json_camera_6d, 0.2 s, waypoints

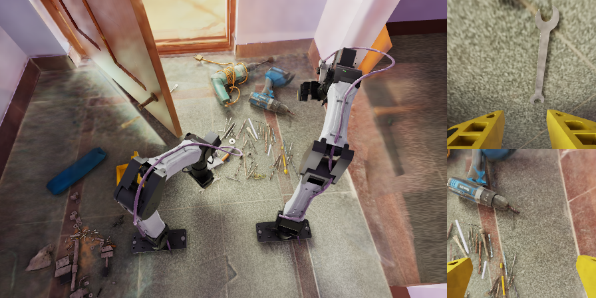R 342 -192 893, 3 -2 100, 100 6 -3, 94. L -90 126 965, -3 56 83, 70 60 -38, 37. Camera 964, -1 -47 -88
{"right": {"position": [0.342, -0.192, 0.893], "rotation": [0.062, -0.998, -0.020, 0.998, 0.062, -0.033], "gripper": 0.094}, "left": {"position": [-0.090, 0.126, 0.965], "rotation": [0.713, -0.570, 0.409, 0.701, 0.604, -0.381], "gripper": 0.037}}

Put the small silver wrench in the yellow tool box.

{"right": {"position": [0.342, -0.192, 0.893], "rotation": [0.062, -0.998, -0.021, 0.997, 0.062, -0.033], "gripper": 0.094}, "left": {"position": [-0.082, 0.126, 0.967], "rotation": [0.709, -0.558, 0.431, 0.702, 0.617, -0.356], "gripper": 0.037}}
